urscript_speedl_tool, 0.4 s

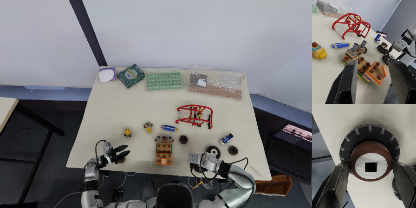R 253 973 139, 0 100 2, 25 -2 97, 51. L -152 846 195, 90 7 44, 42 -49 -77, 36. Camera 1021, 0 88 48, 100 0 0

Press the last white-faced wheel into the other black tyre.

speedl(in_tool([0.001, -0.002, 0.009, 0.00, 0.00, -0.13]), a=5) # right
rq_move(136) # right
speedl(in_tool([0.000, 0.000, 0.000, 0.00, 0.00, 0.00]), a=5) # left
rq_move(141) # left
